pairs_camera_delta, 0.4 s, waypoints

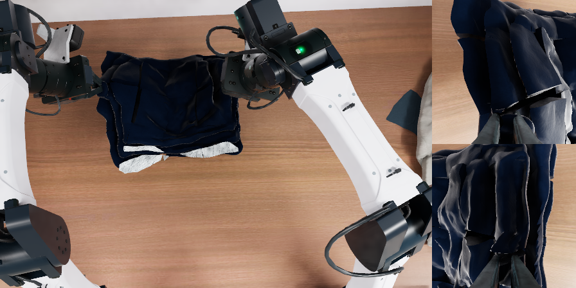R 31 -109 749, -37 3 93, 92 16 36, 9. L -225 -110 762, 43 -2 90, 89 -14 -43, 12. Camera 910, -1 -36 -93

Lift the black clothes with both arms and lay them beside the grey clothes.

R: position x=+155 y=+10 z=-16 rotation rx=+1.2 ry=-1.6 rz=+0.6 grip=-9 | L: position x=+157 y=+16 z=-7 rotation rx=-1.1 ry=-0.2 rz=-0.3 grip=-12
